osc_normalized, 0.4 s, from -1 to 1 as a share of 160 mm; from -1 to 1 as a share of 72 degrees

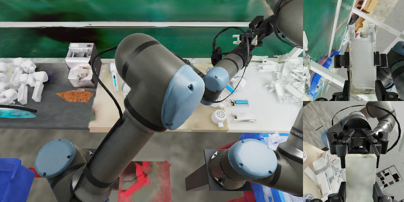R 504 -408 231, -51 85 -9, 38 32 87, 41. L 463 -415 253, 74 -66 -8, 38 32 87, 40. Camera -118 6 753, 51 0 -86, 0 -100 0

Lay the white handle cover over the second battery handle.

[0.001, -0.003, -0.005, 0.001, 0.002, -0.001, 0.99, -0.002, -0.001, -0.001, 0.000, 0.000, 0.000, 0.99]
